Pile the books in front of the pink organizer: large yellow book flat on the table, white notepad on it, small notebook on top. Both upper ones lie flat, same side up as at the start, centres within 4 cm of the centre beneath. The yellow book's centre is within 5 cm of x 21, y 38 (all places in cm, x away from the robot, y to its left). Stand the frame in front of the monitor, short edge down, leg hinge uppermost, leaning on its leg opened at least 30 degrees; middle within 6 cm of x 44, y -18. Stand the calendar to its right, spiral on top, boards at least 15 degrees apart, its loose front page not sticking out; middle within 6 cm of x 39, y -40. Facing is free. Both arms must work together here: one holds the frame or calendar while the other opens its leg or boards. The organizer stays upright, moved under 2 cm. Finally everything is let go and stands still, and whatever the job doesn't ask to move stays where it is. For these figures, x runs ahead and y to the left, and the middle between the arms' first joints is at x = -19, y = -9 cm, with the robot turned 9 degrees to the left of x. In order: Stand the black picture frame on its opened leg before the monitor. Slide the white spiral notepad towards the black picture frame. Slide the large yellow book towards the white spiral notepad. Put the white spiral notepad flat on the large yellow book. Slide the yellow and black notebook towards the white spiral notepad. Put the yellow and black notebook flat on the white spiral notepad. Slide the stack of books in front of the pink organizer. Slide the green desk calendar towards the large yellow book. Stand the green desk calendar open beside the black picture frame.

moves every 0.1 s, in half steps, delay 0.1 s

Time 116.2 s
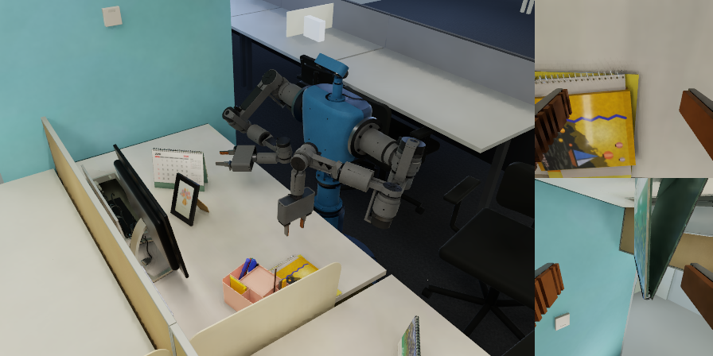C534 R443780700402511518483515402068 L522785583498600504580500559065

hold
hold
hold
hold
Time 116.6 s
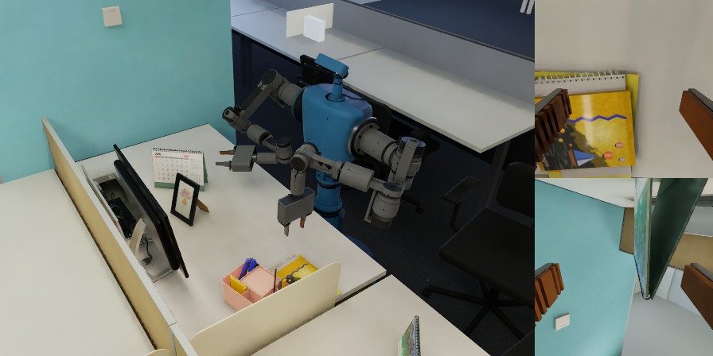C534 R443780700402511518483515402068 L522785583498600504580500559065

hold
hold
hold
hold
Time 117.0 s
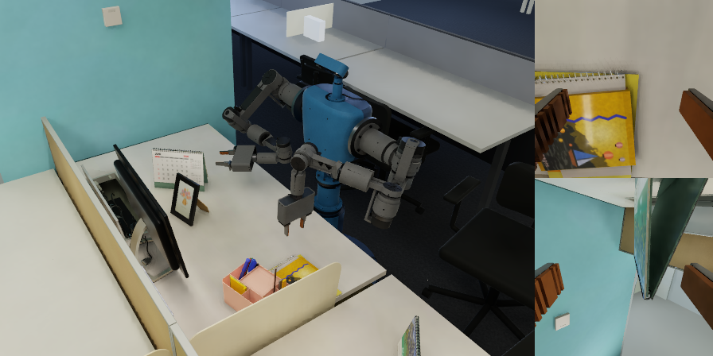C534 R443780700402511518483515402068 L522785583498600504580500559065

done
